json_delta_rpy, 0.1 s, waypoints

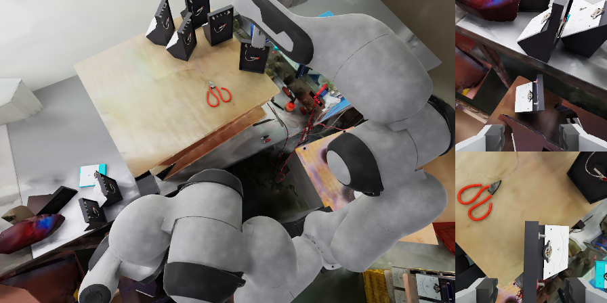R 636 -143 462, -1 0 -100, 81 -59 -1, 55. L 273 611 126, 37 20 -91, 47 -88 0, 46. Camera 157 209 1014, 30 -15 -94, -45 -89 0

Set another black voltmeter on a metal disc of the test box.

{"right": {"position": {"x": 4.9, "y": 8.3, "z": -31.5}, "rotation": {"roll": -0.2, "pitch": -0.9, "yaw": -0.2}, "grip": 0.73}, "left": {"position": {"x": 0.6, "y": 0.1, "z": 0.7}, "grip": 0.61}}
